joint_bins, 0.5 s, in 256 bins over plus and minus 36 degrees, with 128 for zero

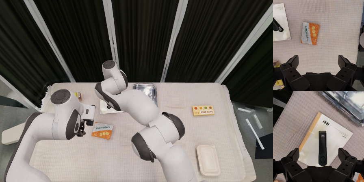R joints 32 44 1 -78 -1 123 39, 626 147 127, 2 1 -100, -78 -62 -2, 85. L joints 1 -41 0 -153 0 112 45, 333 255 310, 1 0 -100, -100 -1 -1, 85. Camera 65 -26 1174, 49 2 -87, 4 -100 0

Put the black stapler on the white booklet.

127 128 129 128 127 128 128 255 128 128 128 128 128 128 128 255
